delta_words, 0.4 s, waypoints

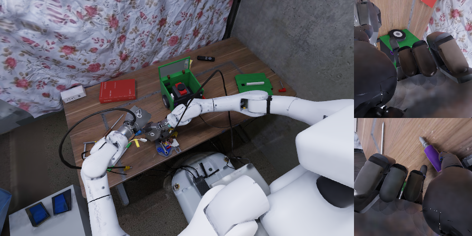R -153 935 456, -32 71 63, 90 1 44, 32, tips -64 -141 232, -63 -183 231, -25 -142 141, -5 -144 132, 11 -151 128. L -160 733 400, -22 92 32, 16 -29 94, 33, tips -71 143 216, -72 187 220, -35 149 126, -22 154 116, -3 163 109. Camera 963, 0 86 51, 100 0 0

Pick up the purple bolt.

R left 8 down 13 away 12 tipaway 0 open 3i500500500l500500500 L right 0 tipaway 0 open 3t500501500i500499500
